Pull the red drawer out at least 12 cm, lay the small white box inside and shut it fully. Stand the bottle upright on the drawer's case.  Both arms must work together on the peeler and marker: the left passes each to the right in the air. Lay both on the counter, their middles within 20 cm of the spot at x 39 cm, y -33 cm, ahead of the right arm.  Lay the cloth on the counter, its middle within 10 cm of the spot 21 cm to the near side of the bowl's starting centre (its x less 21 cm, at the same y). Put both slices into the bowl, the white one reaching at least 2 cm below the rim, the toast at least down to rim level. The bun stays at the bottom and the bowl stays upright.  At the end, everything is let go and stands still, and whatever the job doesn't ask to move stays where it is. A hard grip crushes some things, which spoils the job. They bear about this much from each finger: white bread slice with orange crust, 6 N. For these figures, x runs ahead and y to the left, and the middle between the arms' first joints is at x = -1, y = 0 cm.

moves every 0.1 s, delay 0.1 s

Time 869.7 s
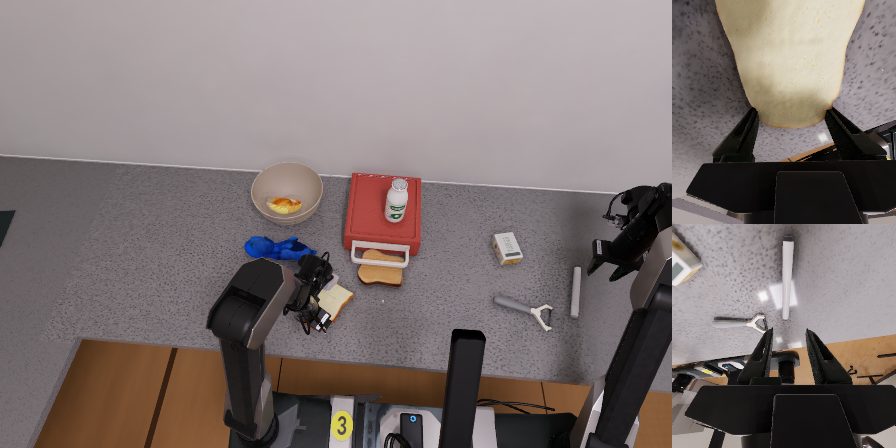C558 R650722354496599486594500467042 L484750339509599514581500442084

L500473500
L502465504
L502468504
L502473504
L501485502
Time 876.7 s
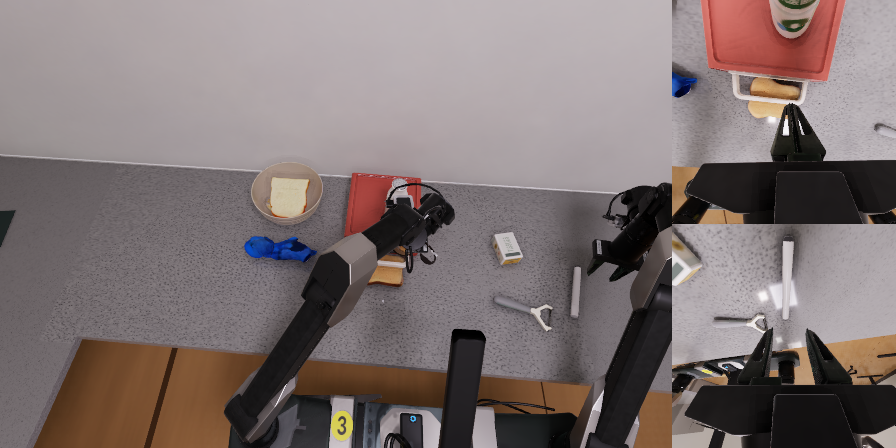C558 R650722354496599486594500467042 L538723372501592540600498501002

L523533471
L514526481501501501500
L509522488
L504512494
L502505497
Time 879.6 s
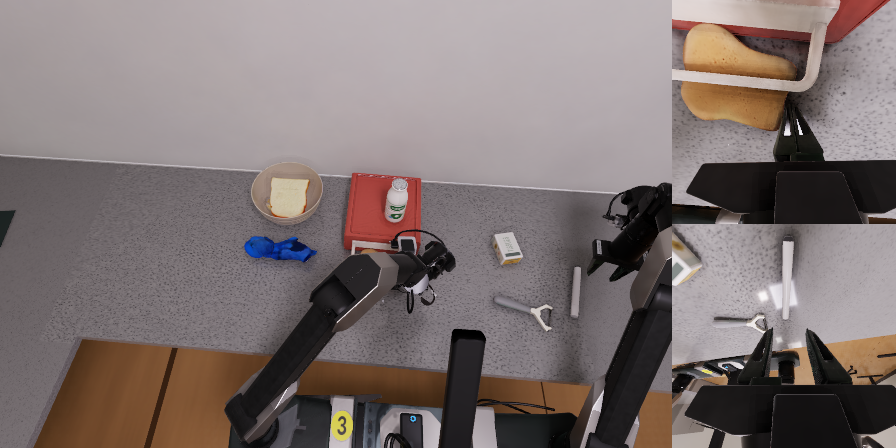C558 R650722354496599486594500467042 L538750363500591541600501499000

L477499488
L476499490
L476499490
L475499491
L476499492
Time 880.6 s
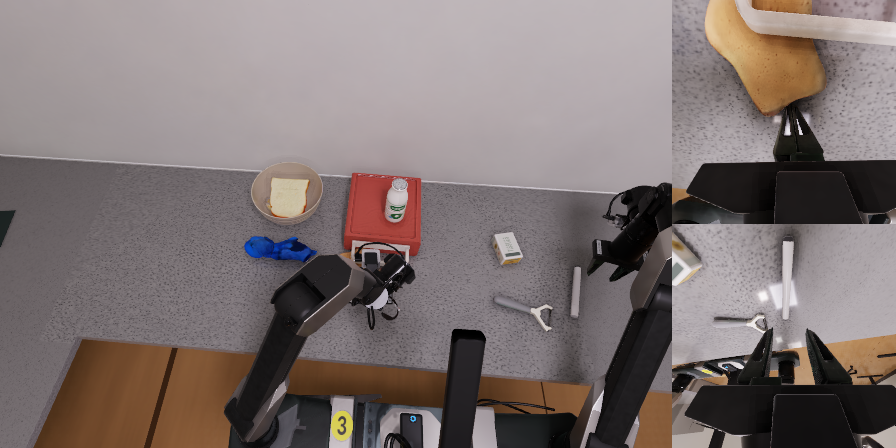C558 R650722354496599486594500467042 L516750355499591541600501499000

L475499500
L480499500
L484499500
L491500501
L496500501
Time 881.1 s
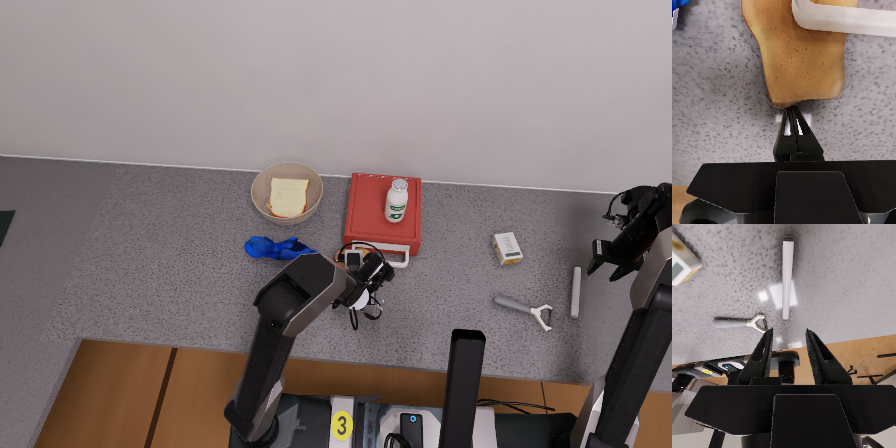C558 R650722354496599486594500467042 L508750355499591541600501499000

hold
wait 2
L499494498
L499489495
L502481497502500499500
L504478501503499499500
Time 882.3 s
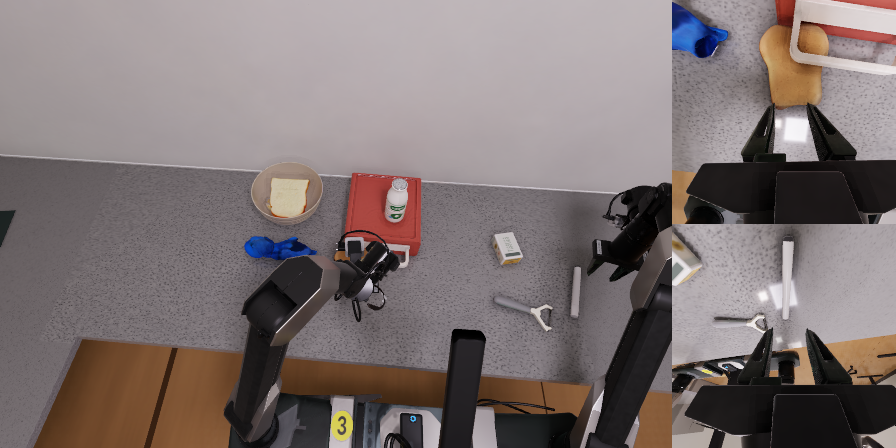C558 R650722354496599486594500467042 L510738360498588547600500504052

L503502514502497501535
L500503508501498501519
L499502503500499500507
L499500502
hold
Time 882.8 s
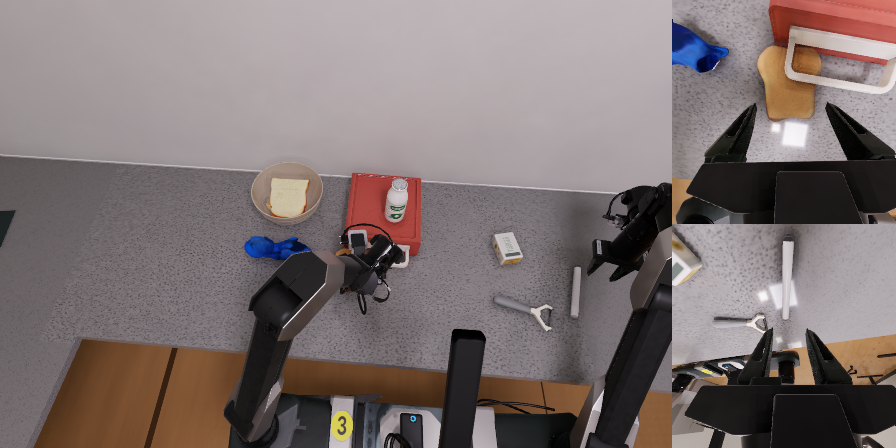C558 R650722354496599486594500467042 L511737364497587550600500507095

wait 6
L500505502500499500500
L499509503500497500500
L499517505500495501500
L499522507500494501500
L499524505499496501500
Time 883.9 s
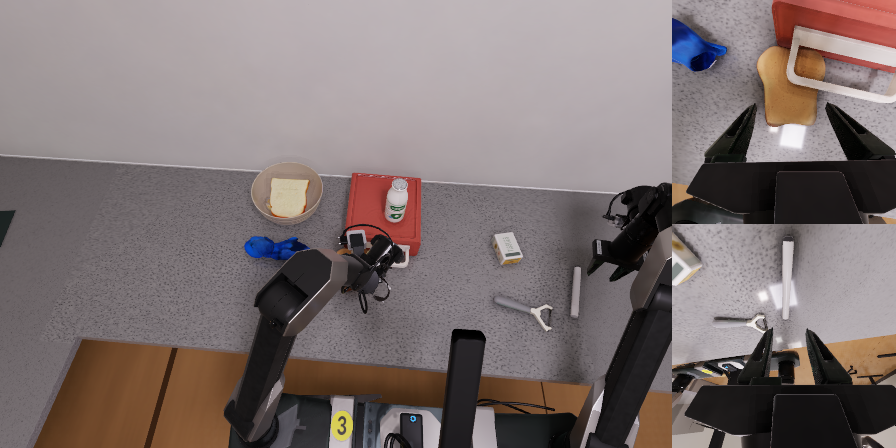C558 R650722354496599486594500467042 L511743366494587550599500513095

L499522503500497501500
L499516501
L499513499
L499508499
L498503499
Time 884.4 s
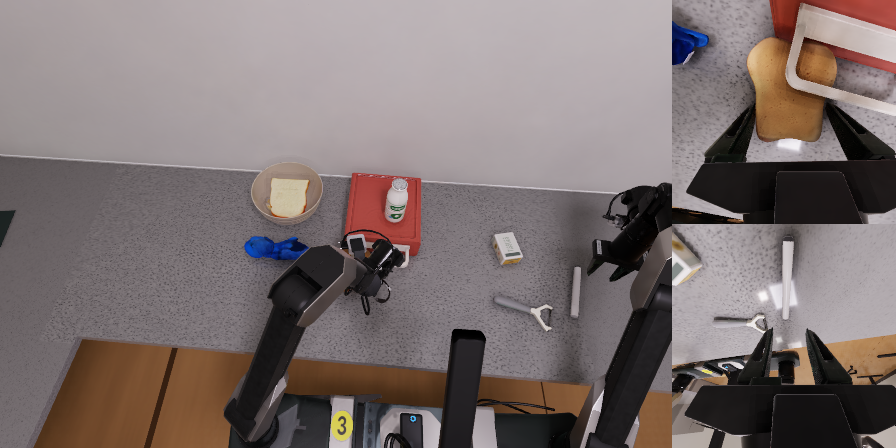C558 R650722354496599486594500467042 L511750368492586550599500516095

L498500499500500500474
L499500500500500500474
L500500500500500500485
L500500500500500500492
L500499499500500500492
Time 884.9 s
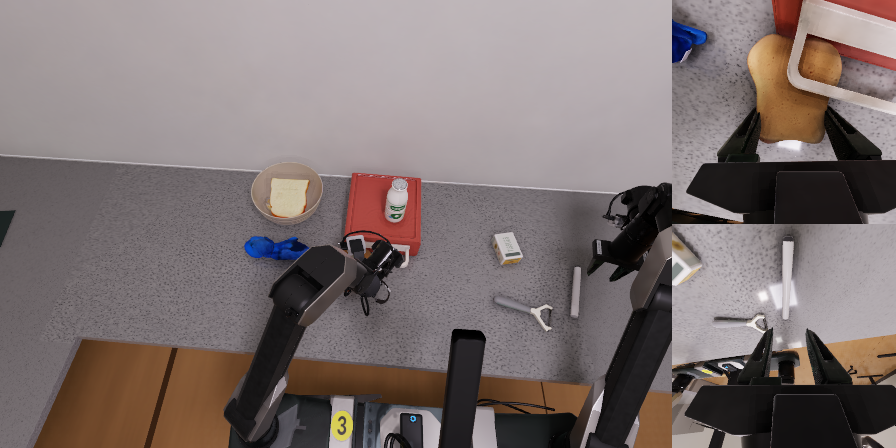C558 R650722354496599486594500467042 L511750368492586550599500516077

L500500500500500500492
L500500500
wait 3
L499500495
L498500490
L497500481
L497500475
L496500470
L496500469
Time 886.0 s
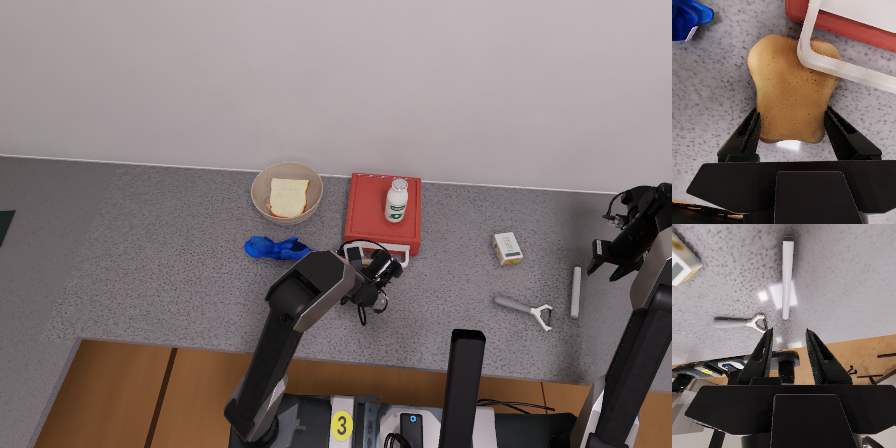C558 R650722354496599486594500467042 L509750360492586550599499517077

L495498471
L495495473
L492486481
L491479487
L490469498
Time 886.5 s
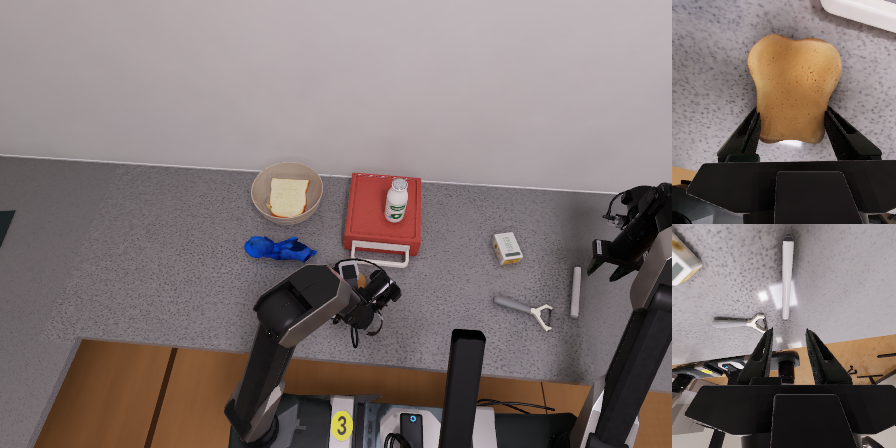C558 R650722354496599486594500467042 L505746349492587549599500516077

L489464503
L490460517500500499490
L492458529
L492461543500499498490
L492464551499500498490
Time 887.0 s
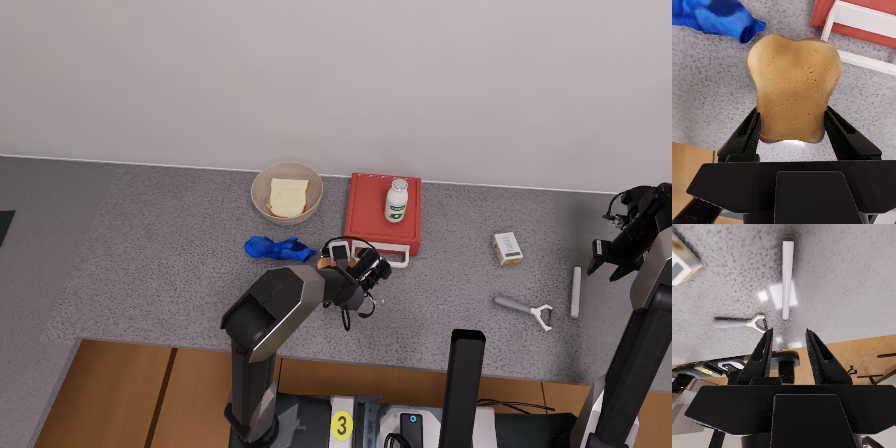C558 R650722354496599486594500467042 L500728357492588548599502514077

L488469559
L484474561499499498490
L478481561
L473484561
L468490559501500499490
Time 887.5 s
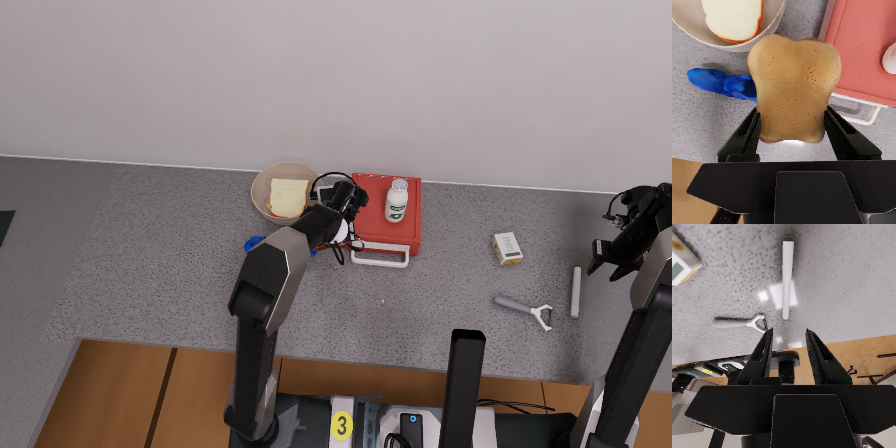C558 R650722354496599486594500467042 L492716385494589546599500513077

L465495557
L458500554502499500490
L456503553503500500490
L458509545
L461514539502500500490
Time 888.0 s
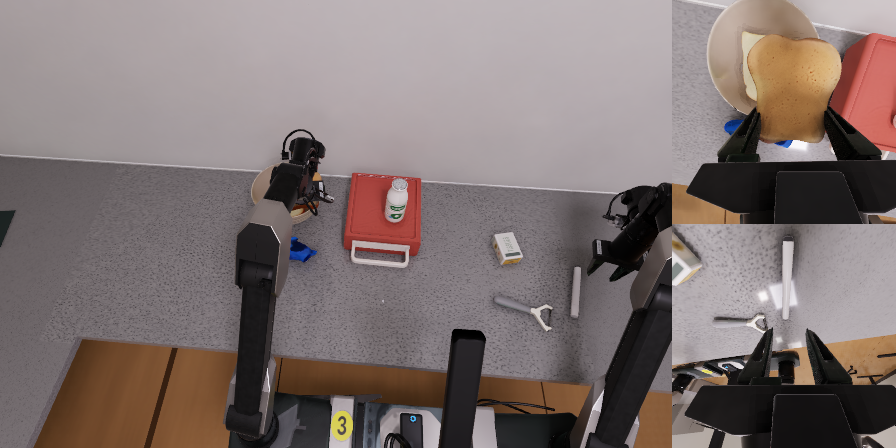C558 R650722354496599486594500467042 L473716410495587549599500511077

L472522526
L481528516
L492528506
L499526501
L501519498
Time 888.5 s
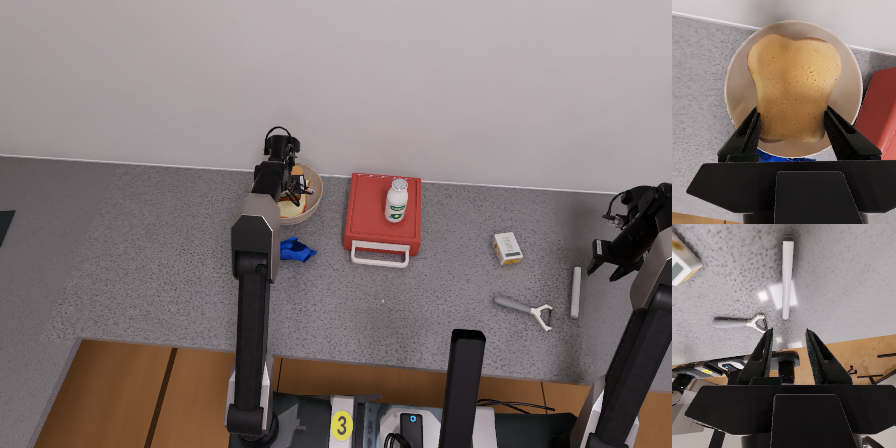C558 R650722354496599486594500467042 L465727418495586550599500511077

L501512499
L501504500
hold
L501500500501501500519
L501499501501501500519
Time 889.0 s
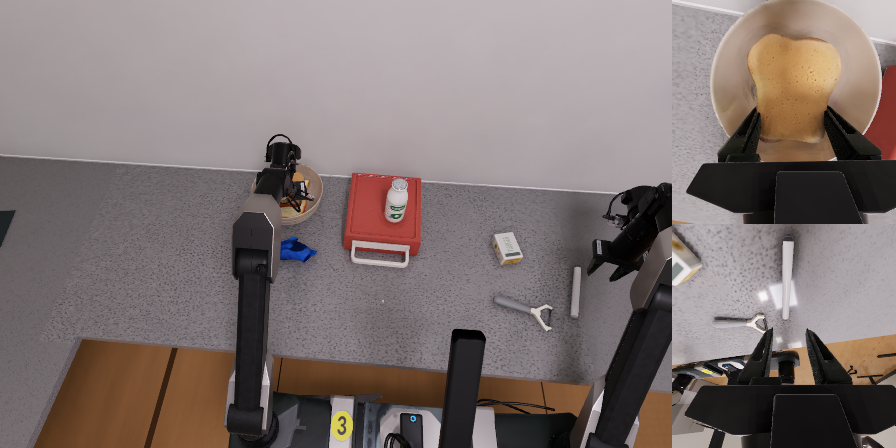C558 R650722354496599486594500467042 L465731418495587550599500510082

L501498500501500500512
hold
hold
hold
hold
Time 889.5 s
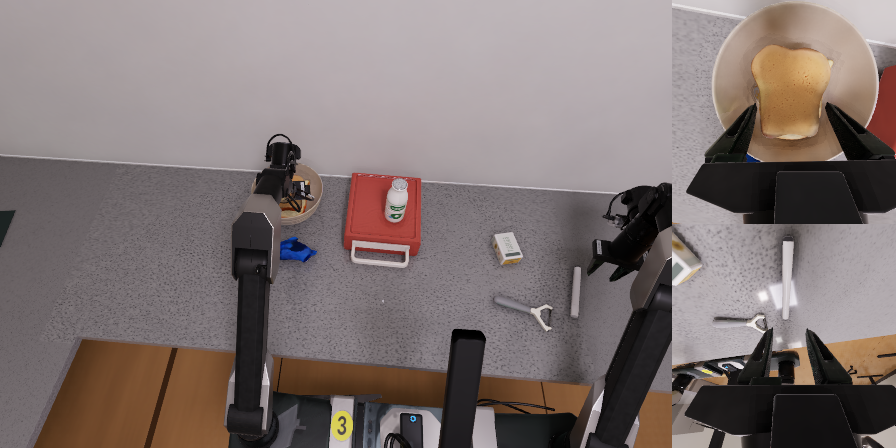C558 R650722354496599486594500467042 L465730418495586550599500510094

hold
hold
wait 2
R493500507502499500500 L500493499
R485501514504498499500 L500487499
R471502524506496498492 L493481496
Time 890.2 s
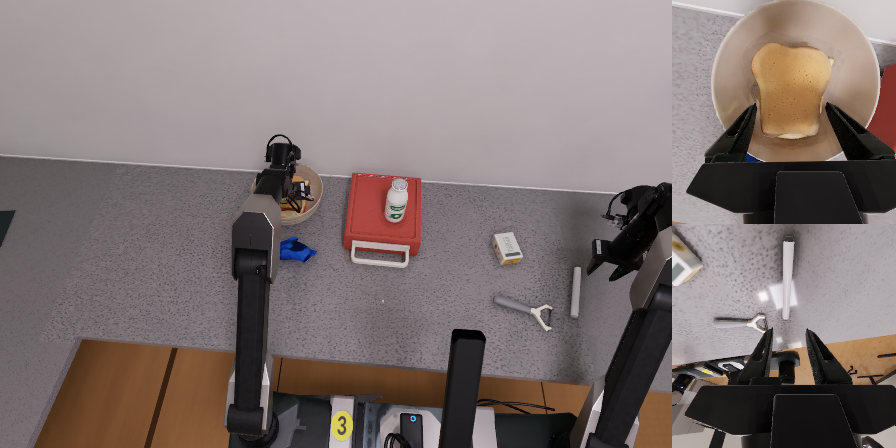C558 R649722355496599488594500467042 L465729417495587549599500510094

R461501531508494497492 L487476495503499499500
R449501536510492497488 L474475488506498498500
R442503538511491497492 L463476483507498499500
R436504534510491499490 L451482475507497499500
R433504531510491500493 L446485472509496499500
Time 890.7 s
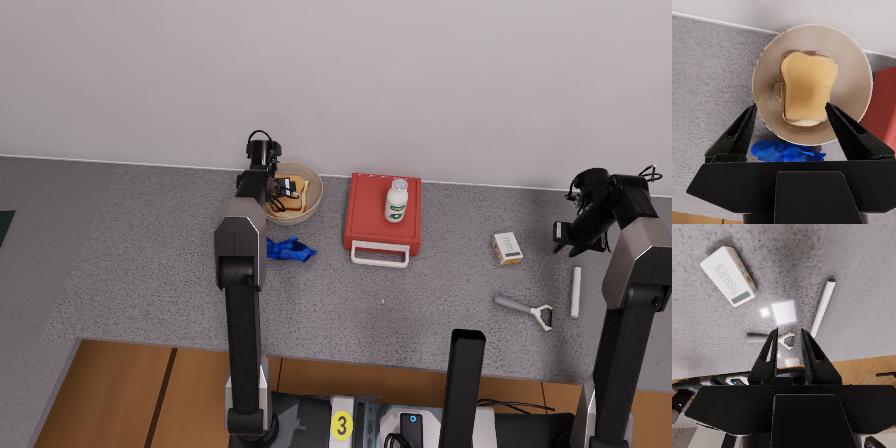C558 R627722372501600505597500475025 L453718412496581558599497511094

R431503526510492501490 L443488466511496500500
R429503523510492501493 L444488463511496501500
R428503517510492502491 L447488458511496502500
R426503514510492504493 L449488457512496504500
R426502507509493505494 L456489459511496504500
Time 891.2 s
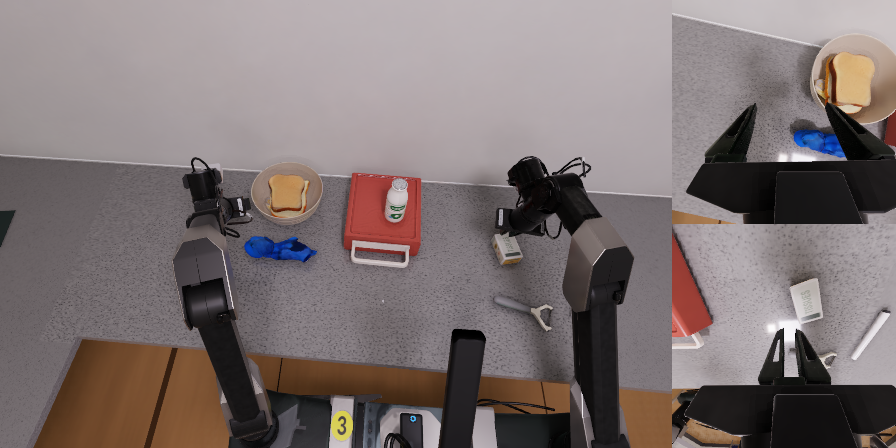C558 R596722383497597523599507485010 L427711396491567573599497515094

R426502504509493505500 L462490463510496504500
R426500499508493505493 L472492471507497504500
R426501494507493506495 L478494477505497504500
R425501491507493507500 L489497488503499502500
R426500488507494507500 L495500495
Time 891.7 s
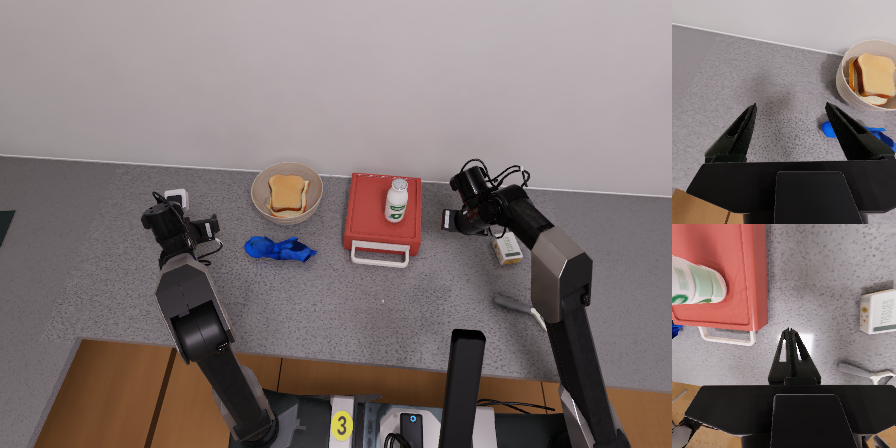C558 R563721384485592536598519494000 L414707383484557580598501519094

R428501484506494508500
R429502481506494508500
R439511480504494507500
R448520481503495506500
R465528486501497503500
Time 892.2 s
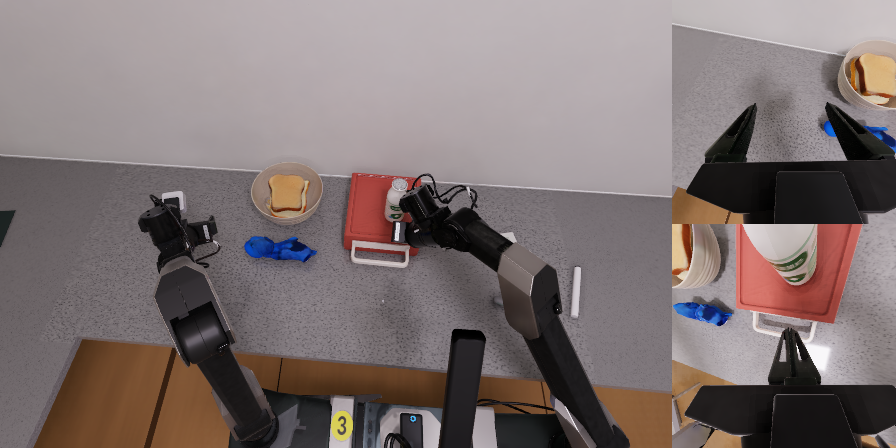C558 R532722377469584544595532504000 L414707383484557581598501518094

R477531491501497502500
R488530497
R497529500
R500517501
R500509500
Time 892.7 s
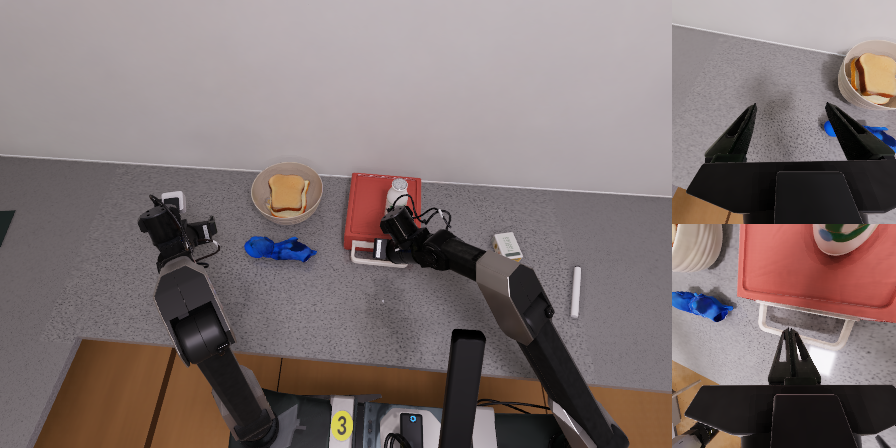C558 R526733376467583544594534506000 L414707383484557581598501518094

R500503501
hold
hold
R500506504
R499510506
R499519508
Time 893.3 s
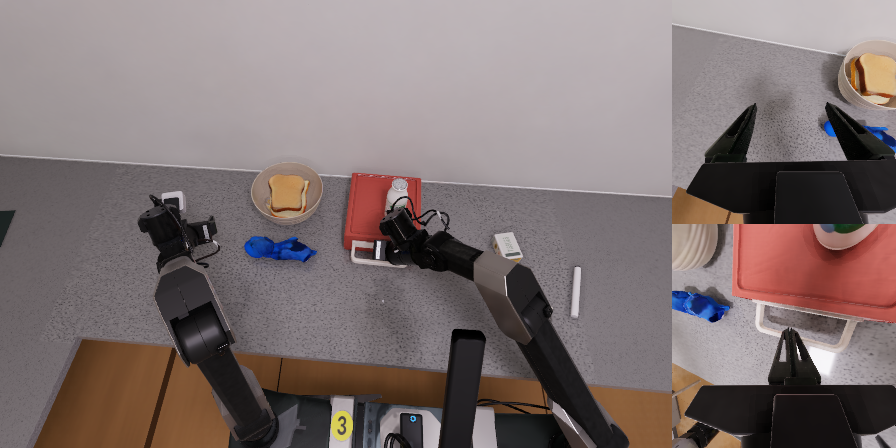C558 R526735376467583544594534506000 L414707383484557581598501518094

R499523509
R500526507
R501526505
R501521503
R502518502
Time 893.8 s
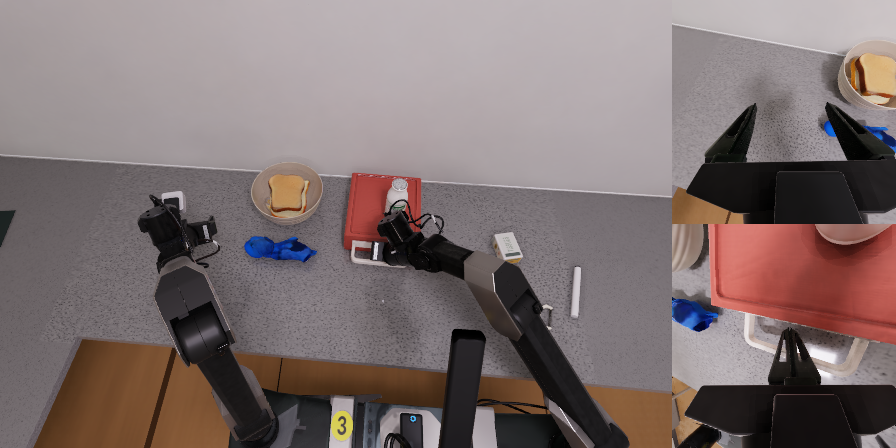C558 R525744380467583545594534506000 L414707383484557581598501518094

R501510497
R500505492
R498501482
R497498475
R495497461
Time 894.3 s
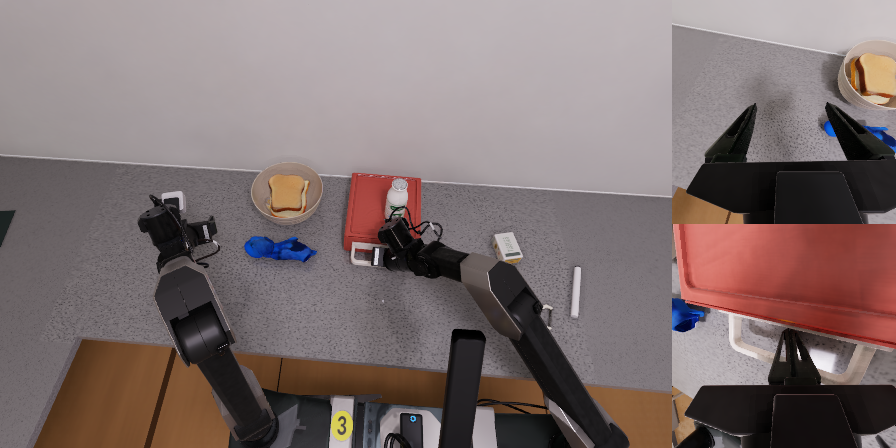C558 R526748378467583545594534505000 L414707383484557581598501518094

R493496453
R492496447
R492495445
R492495448
R492496451
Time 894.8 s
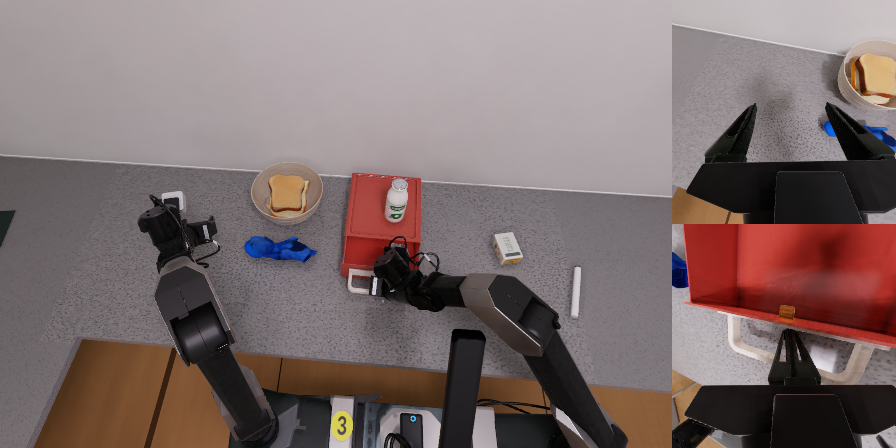C558 R524748355468583545594534505000 L414707383484557581598501518094

R493495462
R494496470
R496497483
R498498492
R499498497
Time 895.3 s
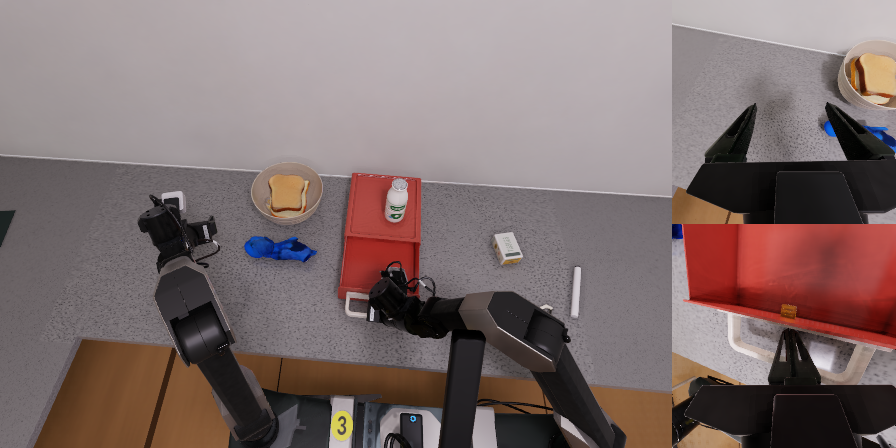C558 R522748344467584544594533506000 L414707383484557581598501518094

R499499498
R499499498
R499499498
R499499498
hold
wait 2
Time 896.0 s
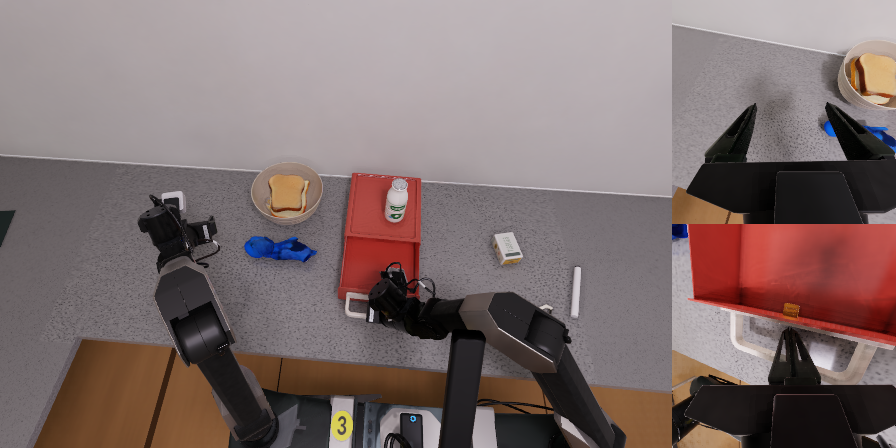C558 R522748343467584544594534506000 L414707383484557581598501518094

hold
R500493500
R500485500
R500472501
R499462504
R498453505
R498448504
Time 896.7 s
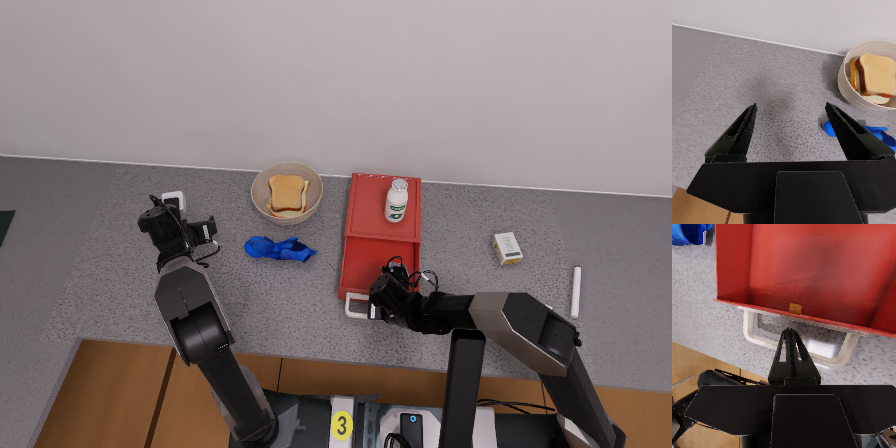C558 R523737343469585543595532506000 L414707383484557581598501518094

R500447506
R502447508
R511451516502501500514
R518455523502501499508
R531461535503501498516
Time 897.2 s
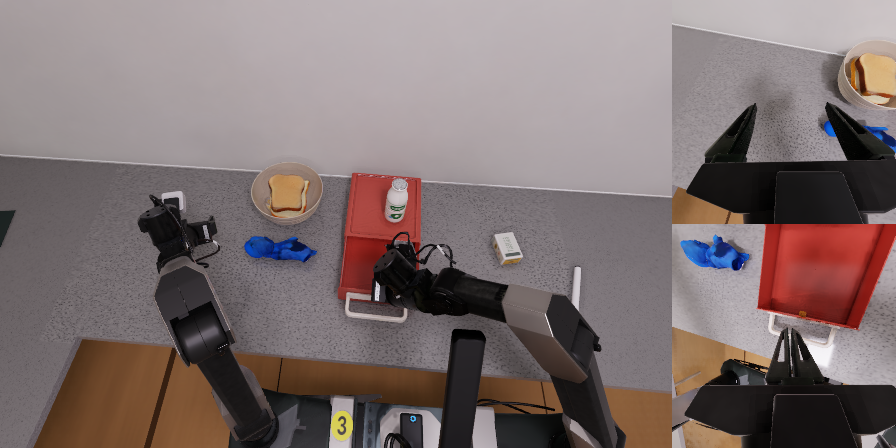C558 R525714346469585544595531507009 L414707383484557581598501518094

R541466542503501497511
R552472547503502496521
R556475548503502496515
R562482546503502496523
R565487543504502496516
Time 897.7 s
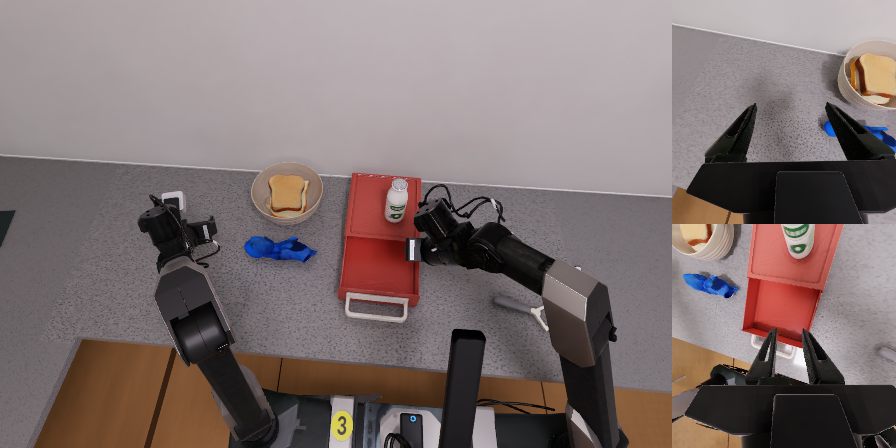C558 R546702365474584547596523512039 L414707383484557581598501518094

R570497537504503495523
R571503533504503495516
R572512527503503494523
R572517523503503495516
R570526516503502495511
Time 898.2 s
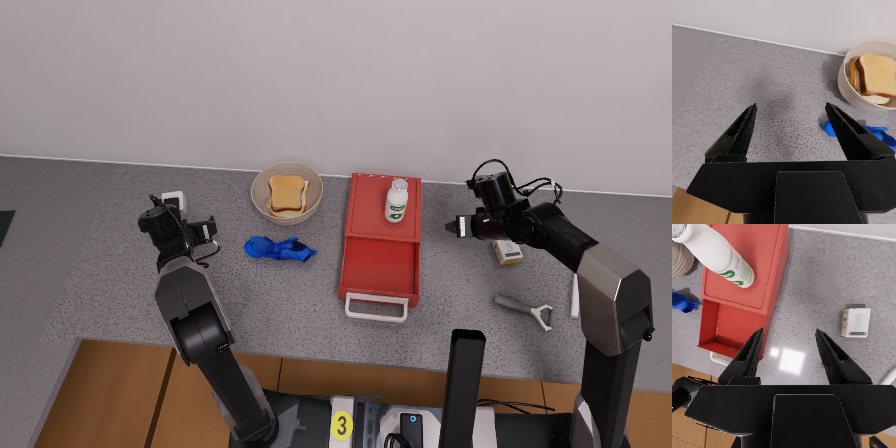C558 R576707378481584551598513515076 L414707383484557581598501518094

R570531512503503494505
R566536506503503494500
R563539504503502495500
R553538501502502496500
R545536501501503496500
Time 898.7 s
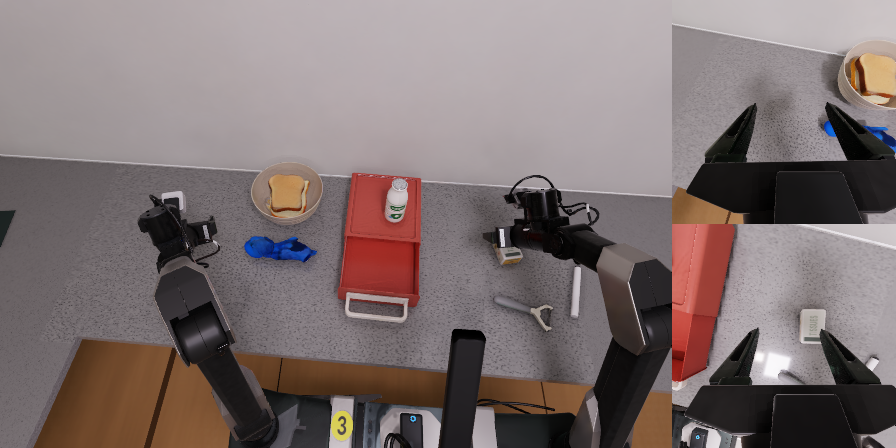C558 R604724382489582556599503516080 L414707383484557581598501518094

R530530502500502498500
R519527502
R510517502
R506508501
R503502501
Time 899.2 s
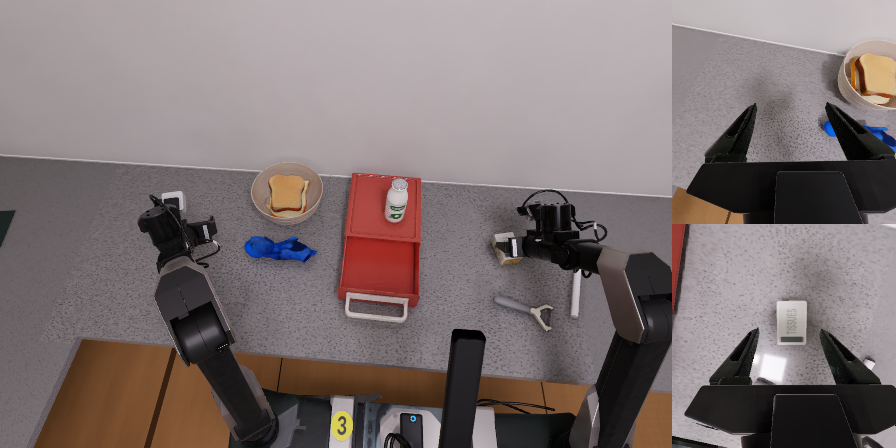C558 R611733382491583556599501514080 L414707383484557581598501518094

R503501501
R503501501
R503501501
R502501501
hold
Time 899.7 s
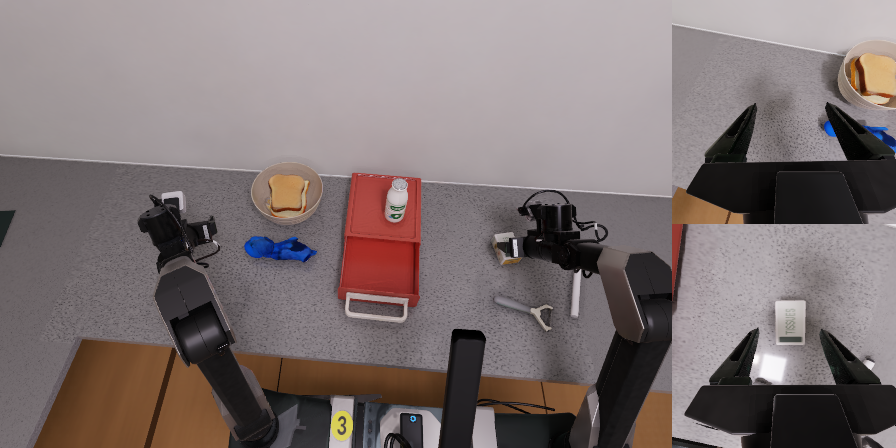C558 R612733382491582556599501514080 L414707383484557581598501518094

hold
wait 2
R500506503501500499500
R500513505
R500524506499499500500
R500532507
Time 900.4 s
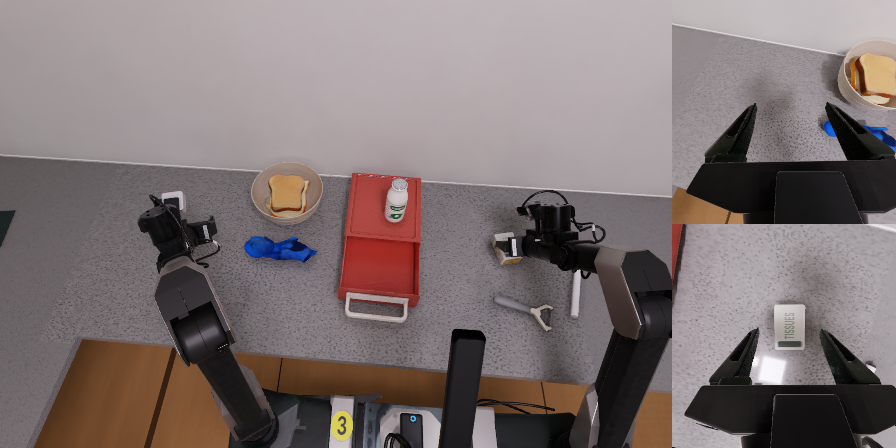C558 R612736384491581558599501515080 L414707383484557581598501518094

R500533506
R500532504
R499525502
R499519501
R500511500
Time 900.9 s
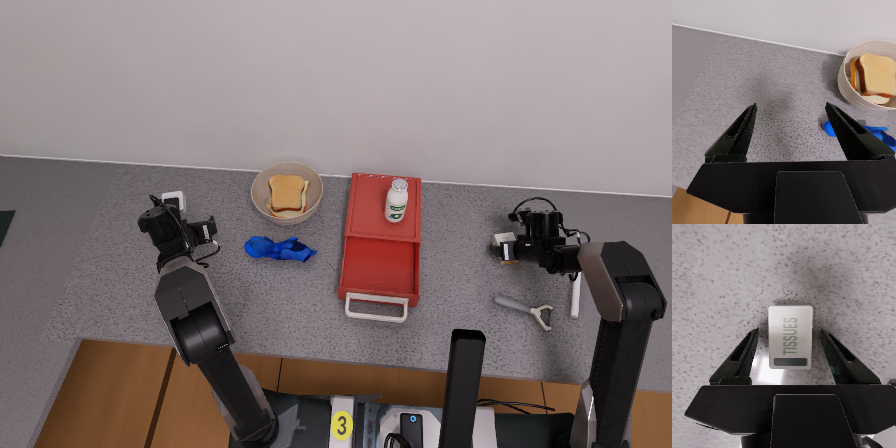C558 R612747387491582557599501515080 L414707383484557581598501518094

R500505500
R499501499500499499460
R499500500500499499460
R499500500500500500471
R500500500500500500488
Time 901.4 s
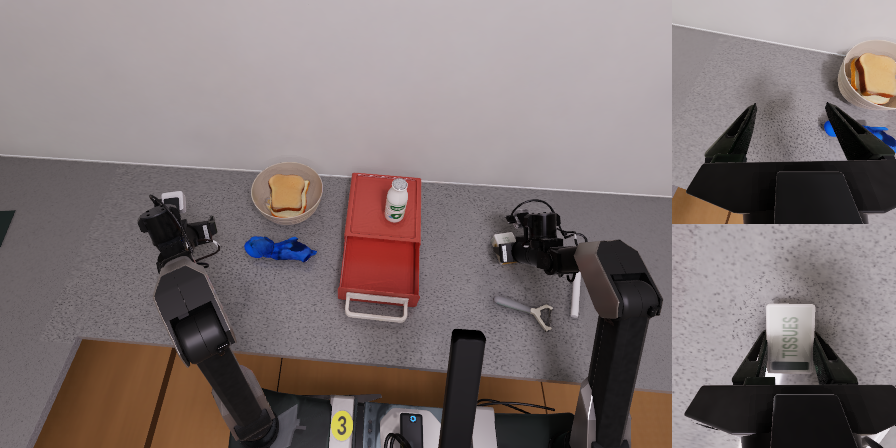C558 R612749387491582556599501516048 L414707383484557581598501518094

R500500499500500500492
R500500500500500500492
R500500500500500500492
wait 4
R498493500
R496486500500499500490
R487476501499494500490
R477466505501490500490
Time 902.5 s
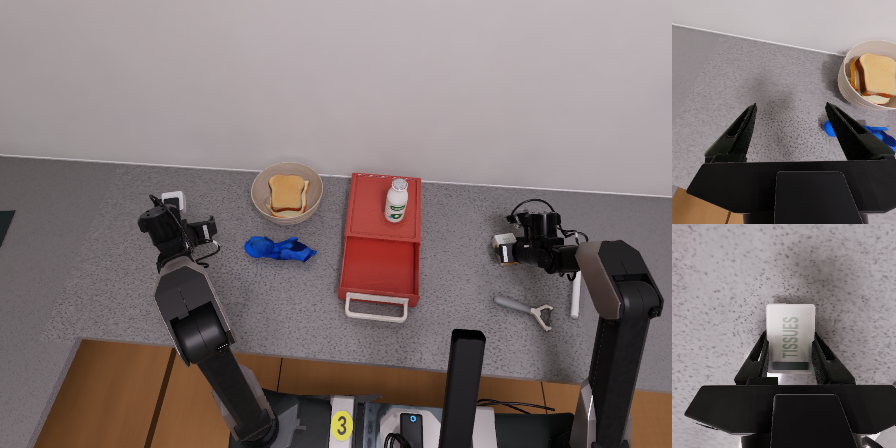C558 R611748386490584554599501516046 L414707383484557581598501518094

R460458507502484500490
R449457506502480500490
R438459503501476501490
R433463501501475501490
R430469496501473501490
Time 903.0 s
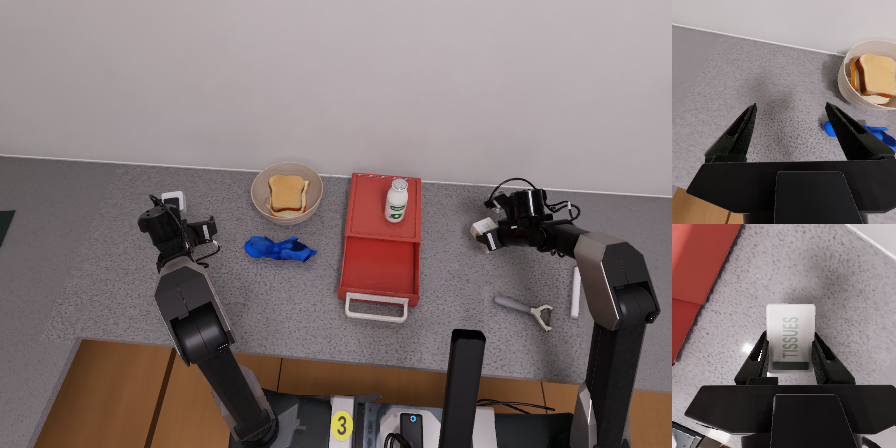C558 R592731388475584548589500545046 L414707383484557581598501518094

R429476492500472500490
R428485486500473500490
R427491484500472501490
R427499477499472501490
R429503474500473501490
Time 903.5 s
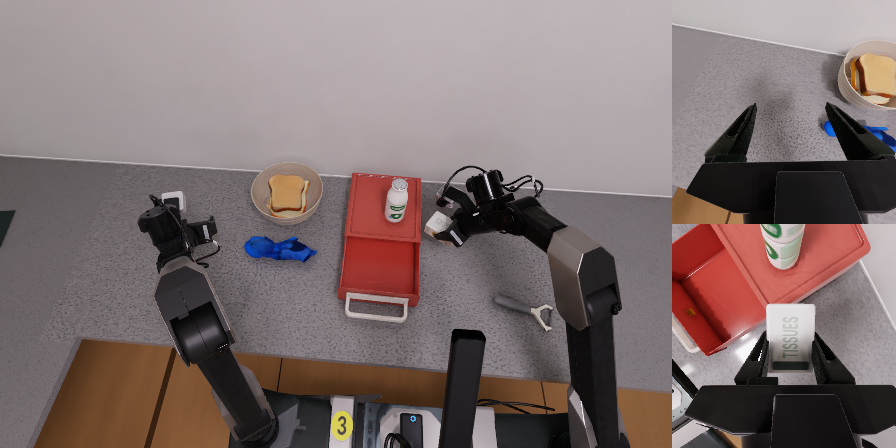C558 R559719383455583533559500581046 L414707383484557581598501518094

R432511469500473501490
R434515467499473502490
R445525469498478501490
R454532474499482500490
R470540480498487499490
